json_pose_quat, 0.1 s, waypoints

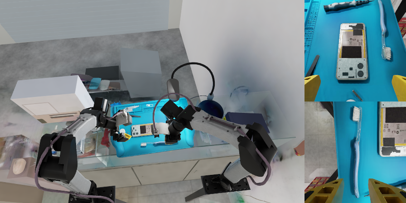R 218 -58 93, 0 36 -93, 100 0 -1, 30. L 294 124 83, 1 -74 -67, -100 -1 -1, 92. Camera -88 20 909, 53 -3 -84, -10 -99 -2
{"right": {"position": [0.218, -0.058, 0.093], "rotation": [0.130, -0.697, -0.694, -0.127], "gripper": 0.030}, "left": {"position": [0.294, 0.124, 0.083], "rotation": [0.282, 0.649, -0.644, 0.290], "gripper": 0.092}}

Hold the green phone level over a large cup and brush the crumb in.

{"right": {"position": [0.216, -0.061, 0.094], "rotation": [0.135, -0.696, -0.695, -0.124]}, "left": {"position": [0.291, 0.126, 0.079], "rotation": [0.293, 0.659, -0.633, 0.281], "gripper": 0.093}}
